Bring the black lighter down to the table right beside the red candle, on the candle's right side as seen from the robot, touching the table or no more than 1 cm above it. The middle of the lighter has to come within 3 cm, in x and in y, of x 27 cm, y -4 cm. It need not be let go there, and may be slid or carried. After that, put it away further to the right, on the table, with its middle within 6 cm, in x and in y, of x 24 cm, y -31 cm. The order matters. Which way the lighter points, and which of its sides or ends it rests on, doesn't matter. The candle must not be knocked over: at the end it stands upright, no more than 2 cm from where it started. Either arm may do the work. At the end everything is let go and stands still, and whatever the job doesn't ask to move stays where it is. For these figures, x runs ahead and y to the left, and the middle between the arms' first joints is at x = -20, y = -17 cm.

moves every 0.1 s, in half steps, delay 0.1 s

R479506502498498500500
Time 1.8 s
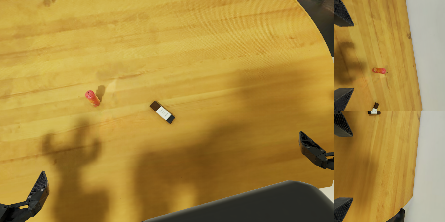C572 R586656298466558574591501541108e601612166 L424655272509557582599501488108e456620145

R458512504498496498500
R418520510496490497500e557502532
R392530511493486496500e576518558
R372536509489480494500
R367534514489478494500
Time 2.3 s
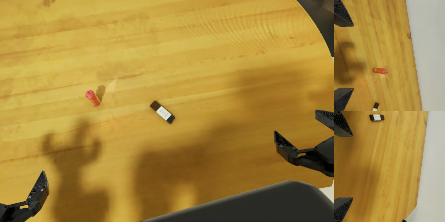C572 R571663300465563569589499546108e609616175 L424655272509557582599501488108e456620145

R365528520489476492500
R365526524489474492500
R366526528491474492500e470598669
R370532529491476492500e447580663
R378536531491476492500
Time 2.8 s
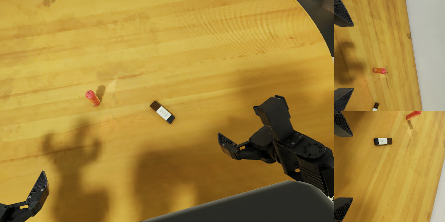C572 R540674303459574553579499562108e609639209 L424655272509557582599501488108e456620145

R376540530489478494500
R386548530491482492500
R401554537493484493500
R422548525495488495500e472496578
R449540520496492497500e496488562
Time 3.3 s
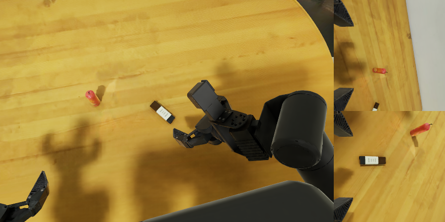C572 R513686309457581540568500573108e597647238 L424655272509557582599501488108e456620145

R483524515
R497508505
R500500500
hold
hold
R481516504500500500483
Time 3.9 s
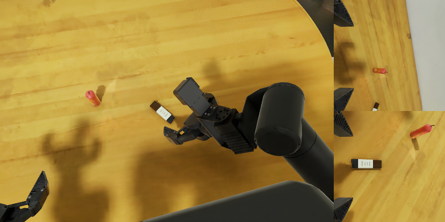C572 R509690311457582538566500575108e596645245 L424655272509557582599501488108e456620145

R460530508500500500483
R446550516498500500460
R444564524498500500463
R461554521500500500471e487492534
R475538513500500500486e495492527
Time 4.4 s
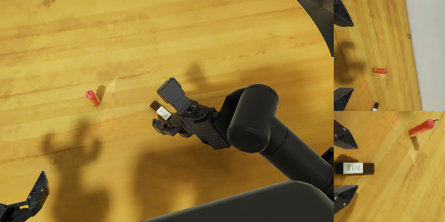C572 R499700315457582538567501574067e591646249 L424655272509557582599501488108e456620145

R494518509500500498460
R497506504500500498460
R498498502500500500460
R502502500500500500467
R504504501500500498477
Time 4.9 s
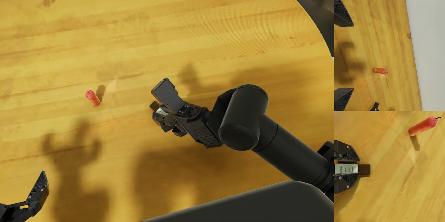C572 R496703317457581538567500574023e590645252 L424655272509557582599501488108e456620145

R504504501500500498477
R502502498500500498477
hold
hold
hold
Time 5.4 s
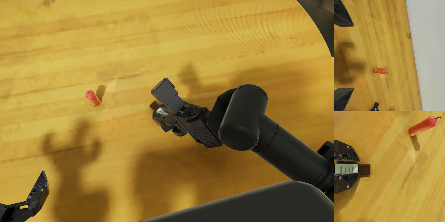C572 R496703317457582539567500574023e590645252 L424655272509557582599501488108e456620145

hold
R491484502
R483466505
R439452518
R402446533
R376464539e404480562
R372486540e407468567
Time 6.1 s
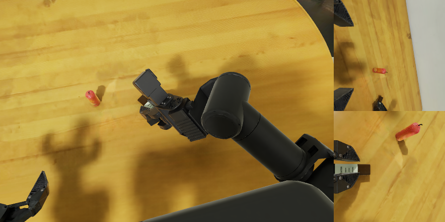C572 R485697320458582538567499574023e577645257 L424655272509557582599501488108e456620145

R395512536
R411524527
R448532514
R468526506e487484522
R487512504e500488518
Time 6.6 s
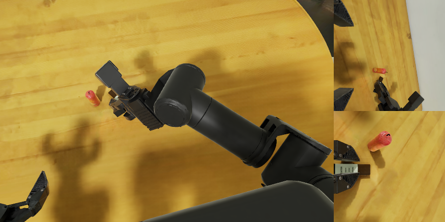C572 R464702327458582538567500574023e561640266 L424655272509557582599501488108e456620145

R497500505
R499496504
R498496502
R498496502
R496496501
R496498501
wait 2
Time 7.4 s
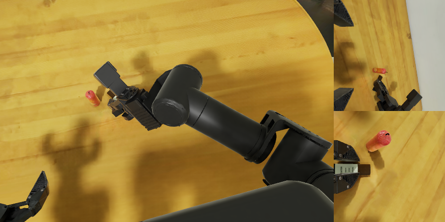C572 R464703327458582539567499574023e562638269 L424655272509557582599501488108e456620145

hold
R512480500
R528462502
R574456509
R608460509e601498506
R634476512e622494500
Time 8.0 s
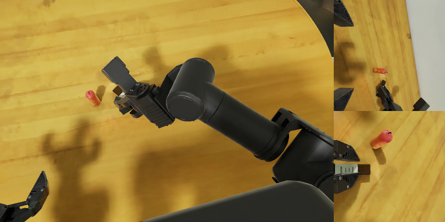C572 R472696327457582538566501575023e570638269 L424655272509557582599501488108e456620145

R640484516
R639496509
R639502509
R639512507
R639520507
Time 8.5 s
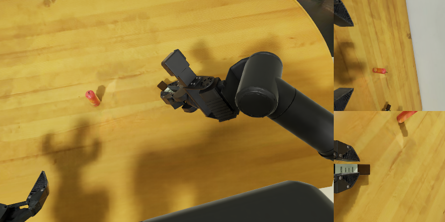C572 R502694330457582538566500575023e597635267 L424655272509557582599501488108e456620145

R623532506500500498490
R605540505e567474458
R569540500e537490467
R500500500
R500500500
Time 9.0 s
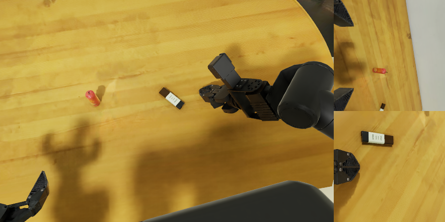C572 R529701331458582538567500575000e617627258 L424655272509557582599501488108e456620145

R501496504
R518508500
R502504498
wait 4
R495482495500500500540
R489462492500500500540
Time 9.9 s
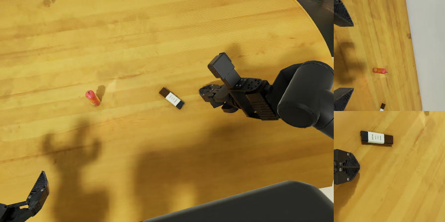C572 R529700331457582538567500575003e617627258 L424655272509557582599501488108e456620145

R466454485502498500540
R449456482502496500533
R434474475500496502521
R431488480502496502512
R430512484
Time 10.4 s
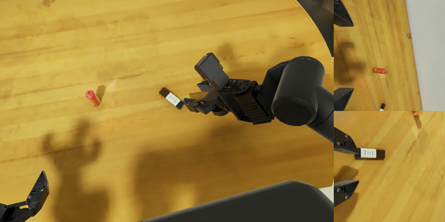C572 R519693327457582538565500576055e612631260 L424655272509557582599501488108e456620145

R434530491
R448542504
R455546511
R473538515
R480528510
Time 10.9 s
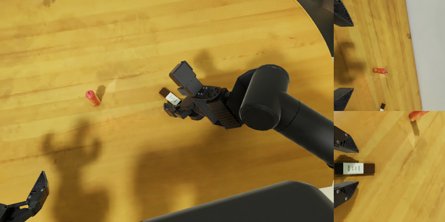C572 R506702327456582537565500576058e601636262 L424655272509557582599501488108e456620145

R490512508500500500460e484508499
R495502503500500500460e491506496
R500500500500500500460
R504504499500500498469
R506504499498500498477
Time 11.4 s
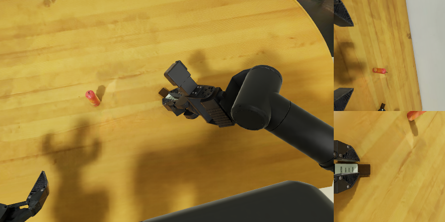C572 R503703328455581537564500576023e598637262 L424655272509557582599501488108e456620145

R506504499498500498477
R506504499498500498477
R504504499
R504504499
R504504499
R510486500
R516468499
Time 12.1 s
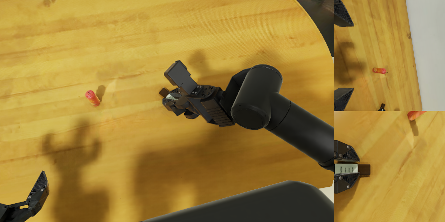C572 R504703328456582537564500577023e599637262 L424655272509557582599501488108e456620145

R544450507
R564440515
R594466519
R605492517
R589524512
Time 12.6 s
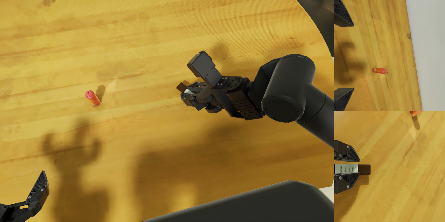C572 R517695329456582536564501577023e609632262 L424655272509557582599501488108e456620145

R566538509e541484469
R531540500e517500477
R516532499
R500514500
hold
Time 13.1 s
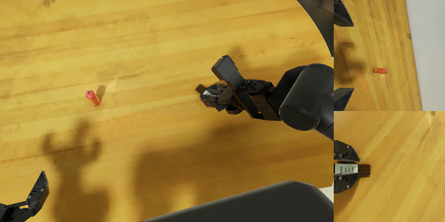C572 R531703331456582537564500576023e618628256 L424655272509557582599501488108e456620145

hold
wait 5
R498502498500500500535
R498502498500500500535
R509478487500500502531
R516452483500500502515
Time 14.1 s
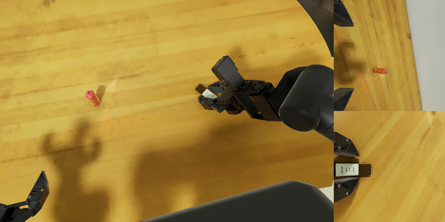C572 R532703330456582537565500576048e619627256 L424655272509557582599501488108e456620145

R530408484502500500505
R533382476
R529392485
R522418490
R511456496e510492490
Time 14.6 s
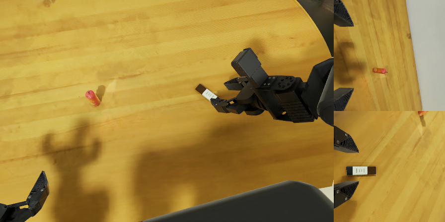C572 R539683324456582536565501576058e628619253 L424655272509557582599501488108e456620145

R503480505e500504492
R494494501
R494492501
R495492503
R495492503
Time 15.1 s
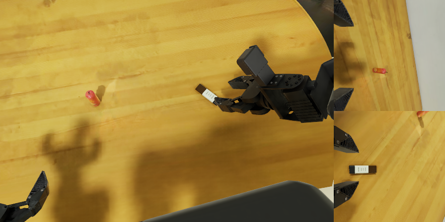C572 R540681324457582536565501576058e629618252 L424655272509557582599501488108e456620145

R496494501
R498496502
hold
hold
hold
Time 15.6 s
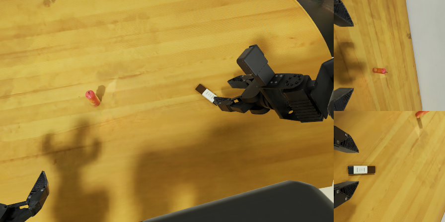C572 R540680324456582537565500576058e629618252 L424655272509557582599501488108e456620145

hold
hold
hold
hold
hold
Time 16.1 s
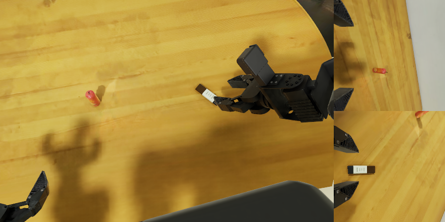C572 R540680324456582537565500576058e629618252 L424655272509557582599501488108e456620145

hold
hold
hold
hold
hold
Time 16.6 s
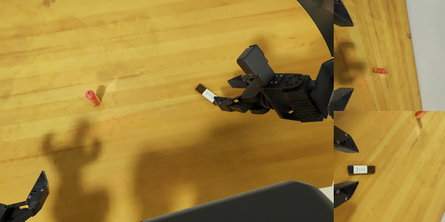C572 R540680324456582537565500576058e629618252 L424655272509557582599501488108e456620145

done
